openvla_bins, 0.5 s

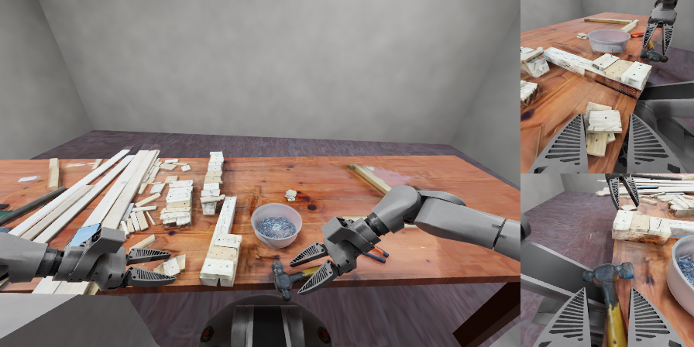R 108 290 591, -72 64 27, -16 -52 84, 73. L -265 269 601, 69 33 65, 48 46 -75, 76. Base. Camera 580, 1 -85 -53

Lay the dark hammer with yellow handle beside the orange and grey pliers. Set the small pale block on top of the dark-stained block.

129 127 129 128 129 128 58 127 128 129 128 127 128 74 128 128 128
